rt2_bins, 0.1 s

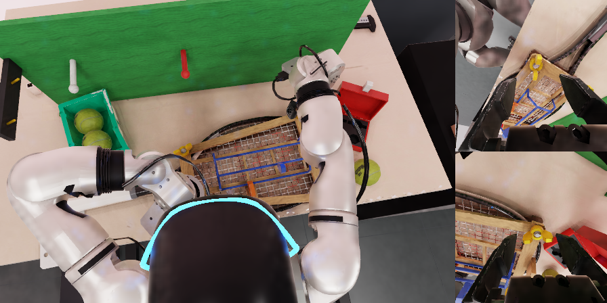R 348 -221 71, 0 2 -100, 40 -92 -2, 63. L 151 65 97, 1 -1 -100, 79 61 0, 64. Camera 59 -4 692, 31 -4 -95, -11 -99 0

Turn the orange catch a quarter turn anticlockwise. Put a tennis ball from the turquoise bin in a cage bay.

0 124 128 136 129 128 138 69 128 128 128 129 127 165 54
